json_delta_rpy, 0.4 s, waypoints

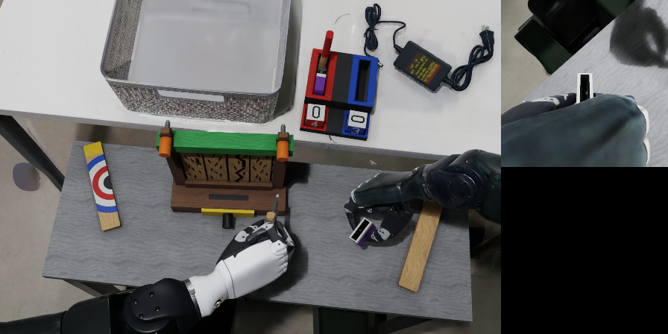R 385 -116 -12, -67 27 -69, 60 74 -30, 15, tips -29 90 166, -31 131 175, -32 98 117, -51 101 113, -69 103 108. L 371 37 75, 93 -12 -35, -10 -99 9, 14, tips -12 102 167, -14 138 177, 0 104 118, 20 108 119, 38 109 119. Camera 150 50 875, 36 3 -93, 8 -100 0

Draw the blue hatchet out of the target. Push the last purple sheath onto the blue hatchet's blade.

{"right": {"position": {"x": 0.3, "y": -65.2, "z": 25.0}, "rotation": {"roll": -13.2, "pitch": 1.2, "yaw": 10.7}, "grip": 0.00, "index": {"index_x": 0.0, "index_y": -0.1, "index_z": 0.0}}, "left": {"position": {"x": 7.3, "y": -89.7, "z": 10.0}, "rotation": {"roll": -13.1, "pitch": 17.2, "yaw": -19.4}, "grip": 0.00, "index": {"index_x": 0.0, "index_y": -0.2, "index_z": -0.1}}}
